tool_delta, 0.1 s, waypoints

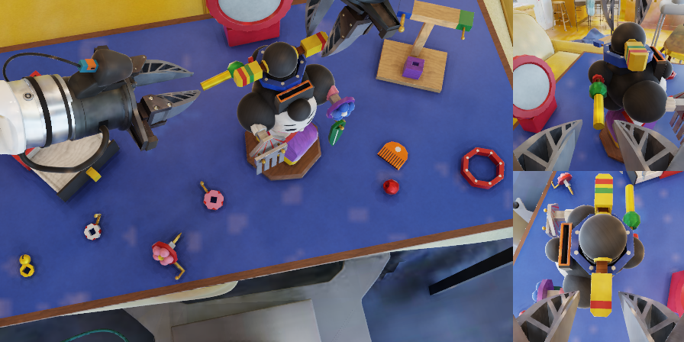R 85 591 393, -35 91 -21, -49 1 87, 32. L -92 632 348, 80 42 43, 48 -1 -88, 27. Camera 1036, 0 94 34, 100 0 0

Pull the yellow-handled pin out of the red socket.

R504499479499501499501 L499501501501500500499
